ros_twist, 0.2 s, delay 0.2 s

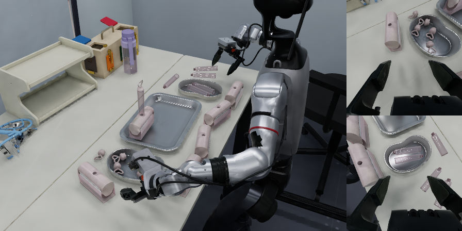R 239 -300 81, 36 56 -75, 87 -48 5, 82. L 257 374 63, 72 -24 -65, -42 -90 -13, 82. Camera -73 907 735, 32 -75 -58, -92 -40 0

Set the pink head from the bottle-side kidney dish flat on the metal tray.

right_twist: {linear: {x: -0.109, y: 0.071, z: 0.048}, angular: {x: -0.27, y: -0.20, z: 0.52}}
right_gripper: {position: 0.063}
left_twist: {linear: {x: 0.000, y: 0.000, z: 0.000}, angular: {x: 0.00, y: 0.00, z: 0.00}}
left_gripper: {position: 0.082}
